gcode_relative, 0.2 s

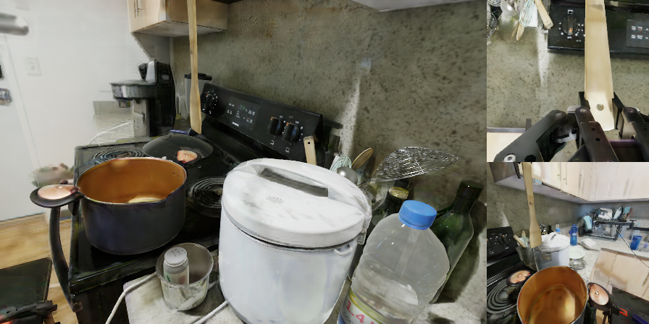R 535 71 561, 81 6 -59, -9 100 -2, 25. Camera 348 -409 439, 52 76 -39, 84 -53 9

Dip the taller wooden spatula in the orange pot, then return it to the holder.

G91 G1 X24.1 Y-22.6 Z-2.2 A1.0 B-6.5 C-3.8 S0.0
